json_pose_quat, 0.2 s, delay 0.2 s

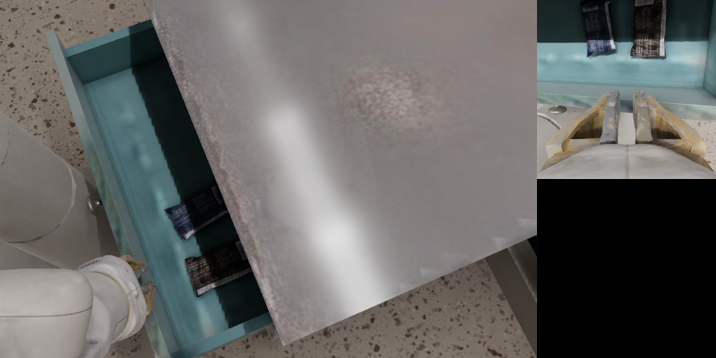R 184 -179 -89, 18 30 -94, 21 -94 -26, 11. Camera 329 -299 625, 6 30 -95, 98 -19 0
{"arm": {"position": [0.184, -0.179, -0.089], "rotation": [0.143, -0.980, -0.091, -0.104], "gripper": 0.011}}

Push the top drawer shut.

{"arm": {"position": [0.133, -0.191, -0.117], "rotation": [0.196, -0.973, -0.077, -0.093], "gripper": 0.000}}
